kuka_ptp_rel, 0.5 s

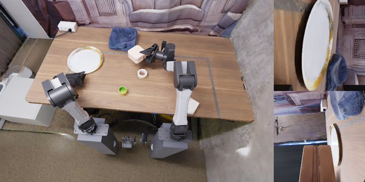R joints 8 127 77 38 -61 83, 474 -17 138, 36 93 -10, -9 -7 -99, 47. L joints 39 98 23 50 36 -76, 350 358 59, 94 0 -34, 34 2 94, 20. Camera -196 -18 897, 47 1 -88, 7 -100 2

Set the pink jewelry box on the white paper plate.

R: PTP_REL {A1 8.98, A2 10.34, A3 15.44, A4 -0.59, A5 0.06, A6 4.09}
R: GRIP(34.3)
L: PTP_REL {A1 -10.76, A2 9.17, A3 12.93, A4 10.02, A5 1.40, A6 -8.44}
L: GRIP(74.0)
